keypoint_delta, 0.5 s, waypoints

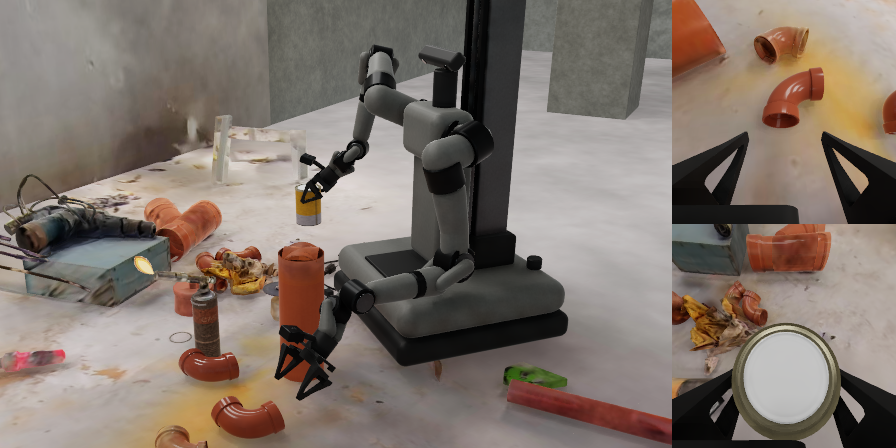R -91 743 2297, -67 72 20, 29 0 96, 84. L -100 876 1381, -61 69 -39, -56 -3 83, 89. Camera 974, 0 34 94, 100 0 0

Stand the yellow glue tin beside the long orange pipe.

R409531400537476426456503347 L500500500497500504502500496
